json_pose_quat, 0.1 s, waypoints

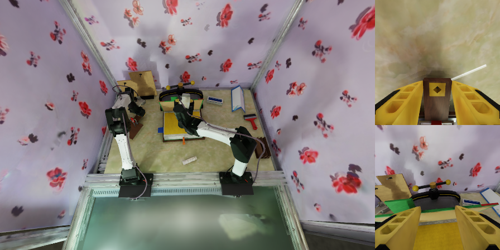R 394 6 283, 98 -2 -17, -2 -100 -3, 60. L 483 352 27, 13 -11 -99, -41 -91 5, 46. Camera -167 -2 963, 50 -1 -86, -2 -100 0
{"right": {"position": [0.394, 0.006, 0.283], "rotation": [0.003, -0.766, 0.018, -0.643], "gripper": 0.060}, "left": {"position": [0.483, 0.352, 0.027], "rotation": [0.043, 0.975, -0.206, 0.074], "gripper": 0.046}}

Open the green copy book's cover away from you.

{"right": {"position": [0.441, 0.029, 0.270], "rotation": [0.026, -0.794, -0.034, -0.606]}, "left": {"position": [0.500, 0.380, 0.032], "rotation": [0.004, 0.990, -0.105, 0.098], "gripper": 0.001}}
